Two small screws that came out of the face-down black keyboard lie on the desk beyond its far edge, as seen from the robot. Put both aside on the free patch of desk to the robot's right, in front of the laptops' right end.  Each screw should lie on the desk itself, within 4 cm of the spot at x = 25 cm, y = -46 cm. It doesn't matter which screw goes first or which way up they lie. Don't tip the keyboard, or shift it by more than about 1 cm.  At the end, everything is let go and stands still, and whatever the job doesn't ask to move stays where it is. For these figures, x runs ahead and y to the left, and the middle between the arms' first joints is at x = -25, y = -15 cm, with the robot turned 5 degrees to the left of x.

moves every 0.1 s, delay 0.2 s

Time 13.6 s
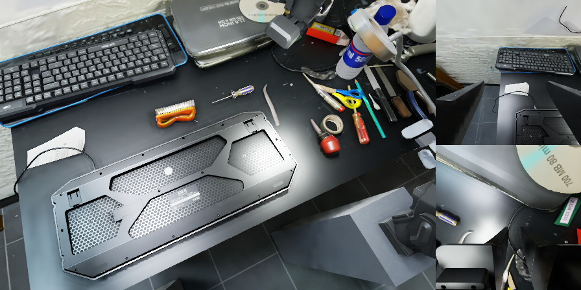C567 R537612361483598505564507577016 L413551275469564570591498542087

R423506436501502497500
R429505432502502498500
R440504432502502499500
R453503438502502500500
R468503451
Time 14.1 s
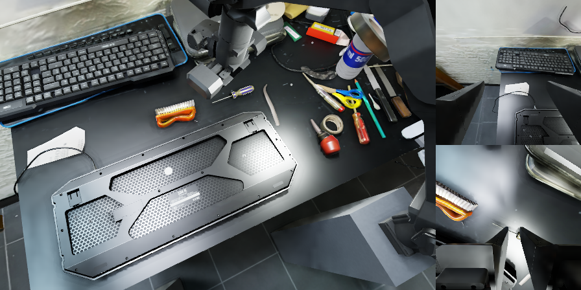C567 R498614326489599507566502575016 L413551275469564570591498542087

R482503470501502500500
R493500488
R499500498
hold
hold
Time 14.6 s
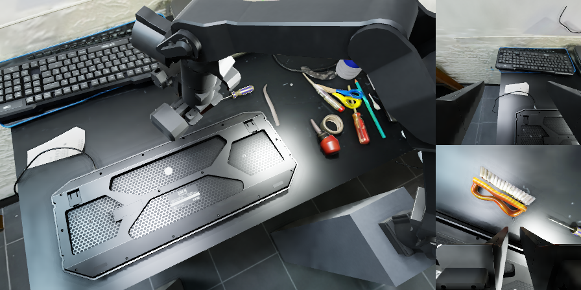C567 R491615316489599509568501573016 L413551275469564570591498542087

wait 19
R499503501500500499500
R498505501
R498506502
R499506502500500499500
R499505502
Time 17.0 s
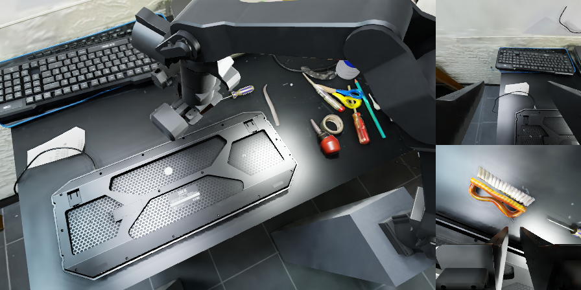C567 R491617316490599509568500573016 L413551275469564570591498542087

R499505502
R499505502500500499500
R499505502
R499505501
R500505500
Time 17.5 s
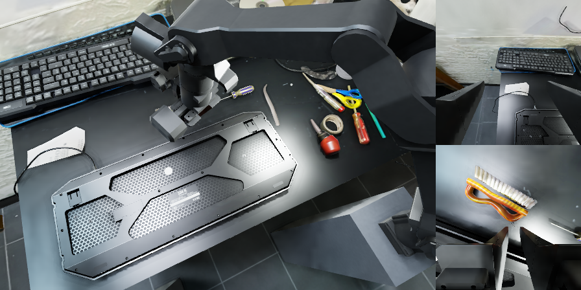C567 R491619317491599509568500573016 L413551275469564570591498542087

R500505500
R500505501
R499505501
R499505500
R500505501
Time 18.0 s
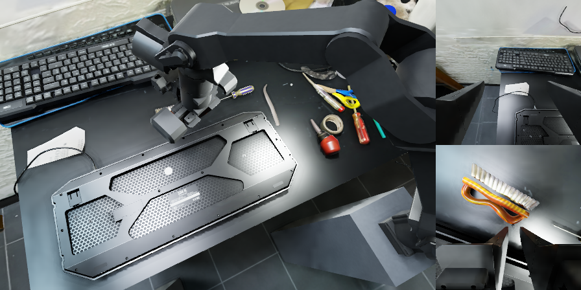C567 R490621317491599509568500573016 L413551275469564570591498542087

R500503501
hold
hold
hold
hold
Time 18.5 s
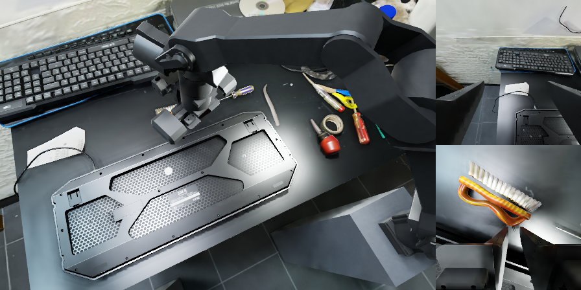C567 R490622317491599509568500573016 L413551275469564570591498542087

hold
R501502500
R501503500
R501503500
R500502500
R500503500
R500504500
R500503500
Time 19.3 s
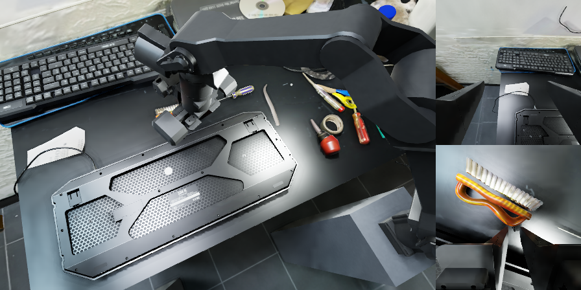C567 R490623317491599509568499573016 L413551275469564570591498542087

R500500500
R500500500
hold
hold
hold
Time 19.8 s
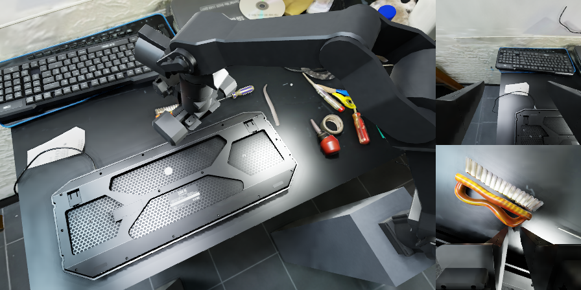C567 R490623317491599509568499573016 L413551275469564570591498542087

R500500500
R500500500500500500489
R501500501500500500489
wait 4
R501494500
R503488498
R500474498
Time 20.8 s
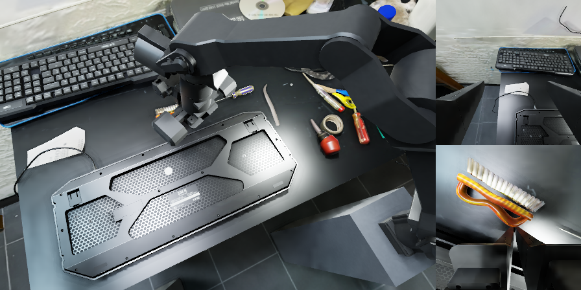C567 R491623317491599509568499573002 L413551275469564571591498542087

R498462499
R498472499
R499490498
hold
hold
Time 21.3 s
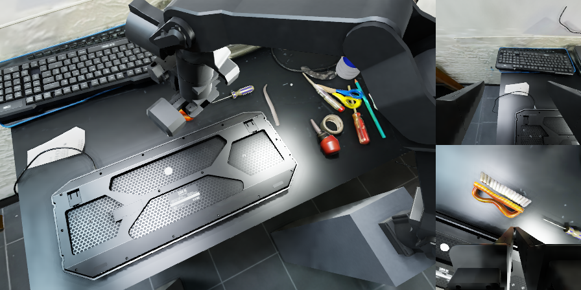C567 R491613317491599509568499574002 L413551275469564571591498542087

hold
R499498500
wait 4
R503500505
R511501518
R525503534499499500500
R540505549498499500500
R553506558498498501500
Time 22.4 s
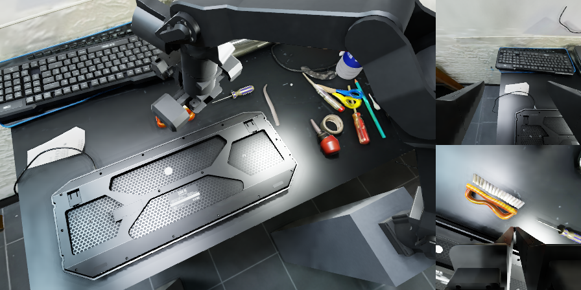C567 R497613326491599508567500574002 L413551275469564570591497542087

R564507560498498501500
R572507559499498502500
R578506554499498503500
R579506546500498503500
R574505536500498503500
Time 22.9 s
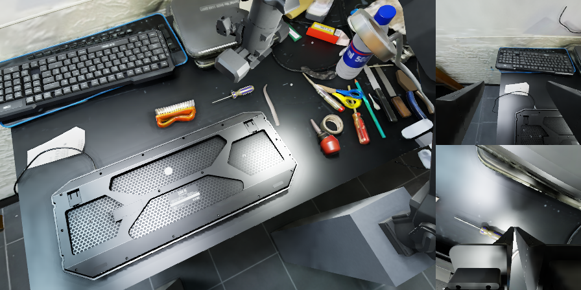C567 R527616352487599505565505576002 L413551275469564570591497542087

R565504527501499502500
R550503517501499502500
R530503509
R512501503
hold
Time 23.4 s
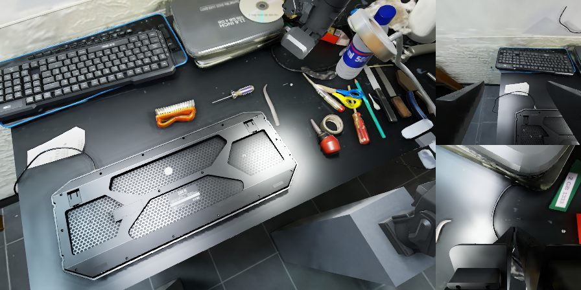C567 R556618365482598506564507577002 L413551275469564570591497542087

hold
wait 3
R500506500
R499516499
R500518499
R500511500
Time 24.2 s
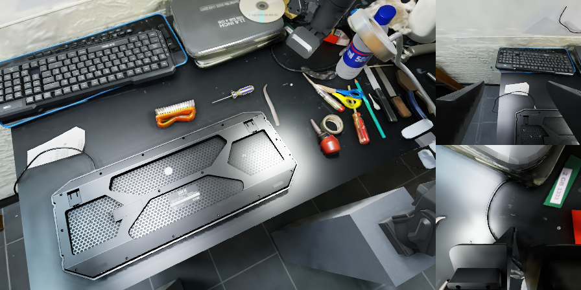C567 R556621365482598506563508577002 L413551275469564570591497542087

R501502500
hold
hold
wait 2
R500500500500500500518
R500500500500500501518
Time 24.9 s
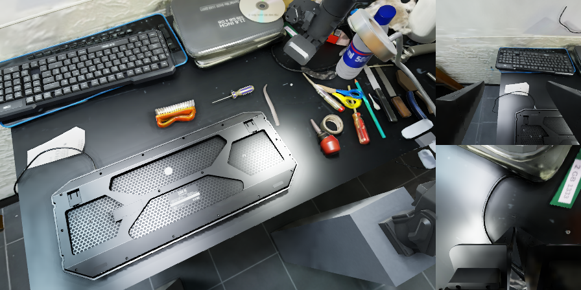C567 R556623364482598505563508577002 L413551275469564570591497542087

R500490500501499500518
R500480500501499500507
R499471501501500500506
R500469501
R500468500
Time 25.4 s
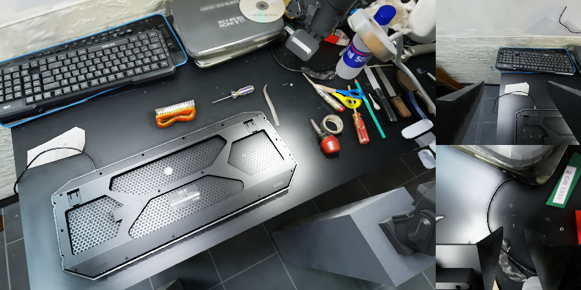C567 R556616365481598506563507577030 L413551275469564570591497542087

R500468500
R500481500
R501494501
hold
hold
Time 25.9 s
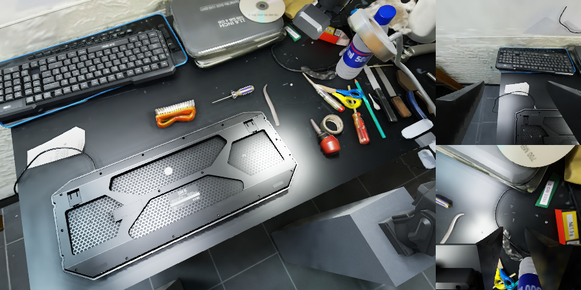C567 R556605365481598506563507577030 L413551275469564570591497542087

hold
hold
hold
hold
hold
